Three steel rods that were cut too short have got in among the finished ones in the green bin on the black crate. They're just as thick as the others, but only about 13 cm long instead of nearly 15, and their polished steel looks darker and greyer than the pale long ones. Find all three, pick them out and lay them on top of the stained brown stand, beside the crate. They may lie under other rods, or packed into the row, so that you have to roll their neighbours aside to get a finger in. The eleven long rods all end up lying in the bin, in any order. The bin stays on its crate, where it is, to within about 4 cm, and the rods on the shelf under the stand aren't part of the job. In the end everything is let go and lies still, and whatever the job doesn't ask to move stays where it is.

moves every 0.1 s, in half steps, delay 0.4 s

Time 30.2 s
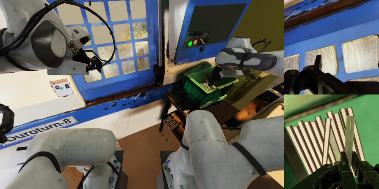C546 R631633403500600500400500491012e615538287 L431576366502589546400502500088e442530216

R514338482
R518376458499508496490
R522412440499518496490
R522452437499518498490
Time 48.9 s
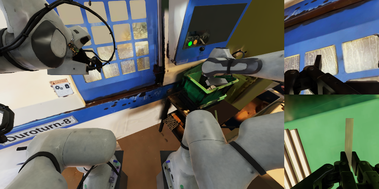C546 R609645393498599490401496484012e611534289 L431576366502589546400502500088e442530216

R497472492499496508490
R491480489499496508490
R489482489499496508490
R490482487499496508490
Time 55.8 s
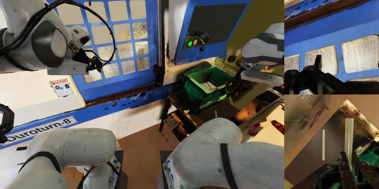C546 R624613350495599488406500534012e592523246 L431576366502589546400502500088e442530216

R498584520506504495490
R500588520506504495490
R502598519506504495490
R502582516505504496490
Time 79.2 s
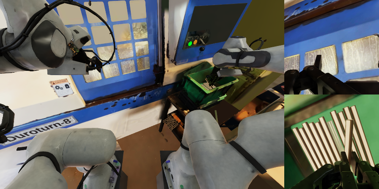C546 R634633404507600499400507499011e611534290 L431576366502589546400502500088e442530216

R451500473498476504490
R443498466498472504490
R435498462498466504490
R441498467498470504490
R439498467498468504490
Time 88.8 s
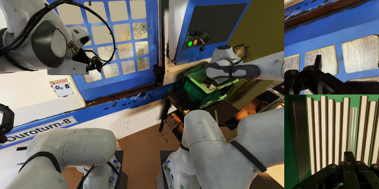C546 R636643410524597509412526461000e613537293 L431576366502589546400502500088e442530216

R473516485
R467516480
R462516477
R461514472
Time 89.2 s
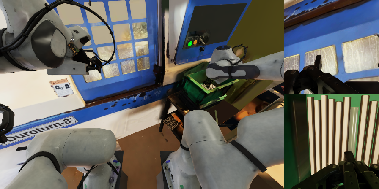C546 R636643410525596509412526460000e613537293 L431576366502589546400502500088e442530216

R464512470
R470508468
R475500468
R481492469
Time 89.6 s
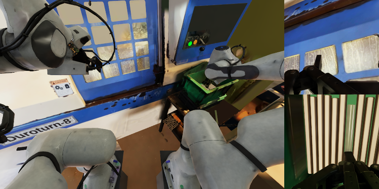C546 R633644411524596510412527460000e613537293 L431576366502589546400502500088e442530216

R495488474
R510482480
R518484484
R524488489
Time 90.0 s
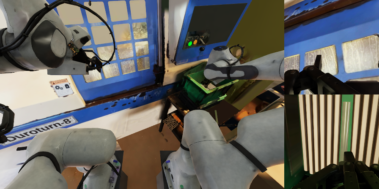C546 R631643411524596511412527460000e612537293 L431576366502589546400502500088e442530216

R519496488
R512506486
R506514485494500502500
R503516488
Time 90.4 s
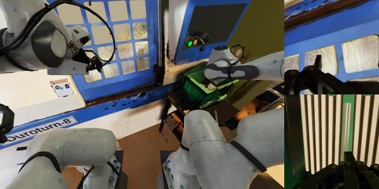C546 R633642411525596511412527461000e613536293 L431576366502589546400502500088e442530216

R497518490
R494518492
R487518490
R482518486
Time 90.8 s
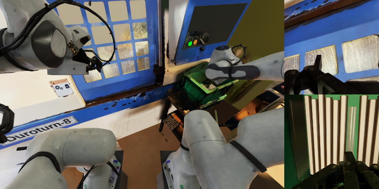C546 R635643410525596510412527462000e613537293 L431576366502589546400502500088e442530216

R474520483
R468520479
R462520474
R458518472
R457518468
R459514466
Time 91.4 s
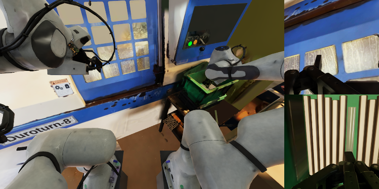C546 R634644410525596510412527462000e613537293 L431576366502589546400502500088e442530216

R458514462
R456514460
R465504461
R475496461
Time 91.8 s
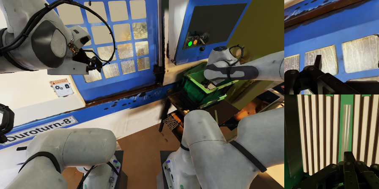C546 R631644410525596511412527461000e612536293 L431576366502589546400502500088e442530216

R493488468
R509482475
R514482479
R516484485
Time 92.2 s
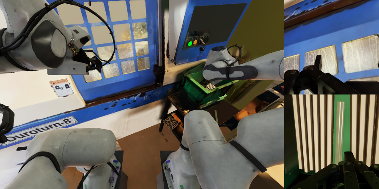C546 R628643410525596511412527460000e612535293 L431576366502589546400502500088e442530216

R515488486
R516492488494500502500
R512494486494500502500
R506496485492500503500
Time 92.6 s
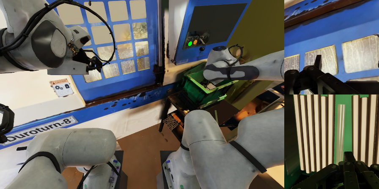C546 R631642410525596511412528462000e612535292 L431576366502589546400502500088e442530216

R502498483492498503500
R499498483492498503500
R498500484494498505500
R498500484494500505500
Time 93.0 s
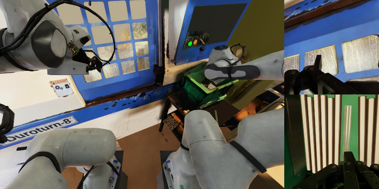C546 R633642410526596512412528462000e612535292 L431576366502589546400502500088e442530216

R498500484494500505500
R498500484494500505500
R498500484494498505500
R498500484494498505500
R499498486494498502500
R500498487
R500498487
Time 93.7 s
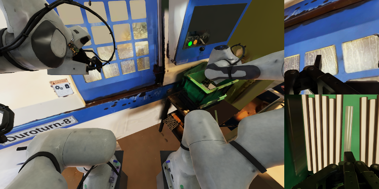C546 R632642410525596511412528462000e612535292 L431576366502589546400502500088e442530216

R500498487
R500498487
R500498487
R500496490
R501496492
R502494493
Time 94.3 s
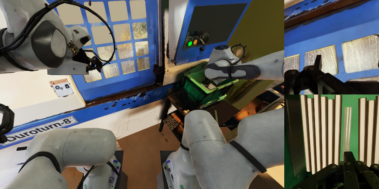C546 R632642409525596510412527461000e612535292 L431576366502589546400502500088e442530216

R502494496
R502494496
R502494496
R502494496
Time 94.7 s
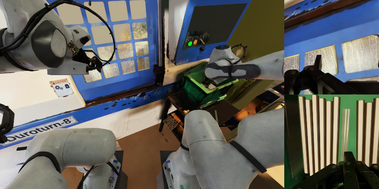C546 R632642409523597509412525460000e612535292 L431576366502589546400502500088e442530216

R502494496
R502496496
R502496496
R500498497
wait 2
R498502497
hold
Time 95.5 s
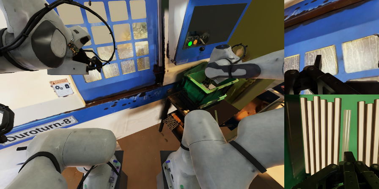C546 R633641408524597509412526460000e611535292 L431576366502589546400502500088e442530216

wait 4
R496510495
R494518495
R494522495
R496524498
R497522502
R495520506
R487516505
R477514506
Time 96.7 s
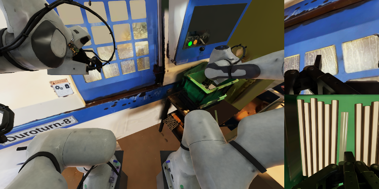C546 R632643407524597507412525460000e611535292 L431576366502589546400502500088e442530216

R466512501
R455512494
R445514487
R439514484504504499500
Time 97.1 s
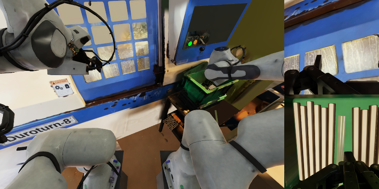C546 R632644406523597507412524460000e611534292 L431576366502589546400502500088e442530216

R438516480502504506500
R439518477500504513500
R450520481501504514500
R462522484500506513500
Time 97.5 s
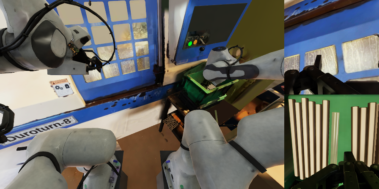C546 R627644405525597507413525459000e610533292 L431576366502589546400502500088e442530216

R475516491502504506500
R488510497503504500500
R504494505506504498500
R521480511506504495500
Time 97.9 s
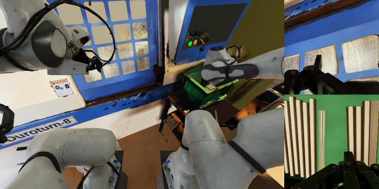C546 R622643403522597507412523459000e609531291 L431576366502589546400502500088e442530216

R542480521506504495500
R559480530506502495500
R572486540505502496500
R577496544
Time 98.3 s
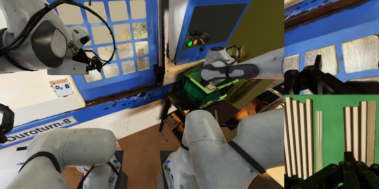C546 R623643403522597507412523459000e609531290 L431576366502589546400502500088e442530216

R563508542
R542518541
R518526536
R505534532502498506500
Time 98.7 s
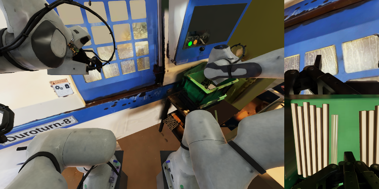C546 R632640405525596508412526461000e609531290 L431576366502589546400502500088e442530216

R499536528502498506500
R499536528504498505500
R498534527504498505500
R495532526505498503500
